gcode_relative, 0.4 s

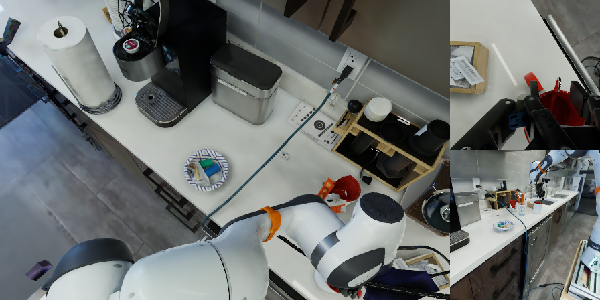R 556 -412 154, -13 -39 -91, -88 47 -7, 40. Camera 323 -171 944, 34 30 -89, 67 -75 0

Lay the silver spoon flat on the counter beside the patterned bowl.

G91 G1 X-1.4 Y-3.7 Z-10.0 A0.0 B0.0 C0.0 S40.1
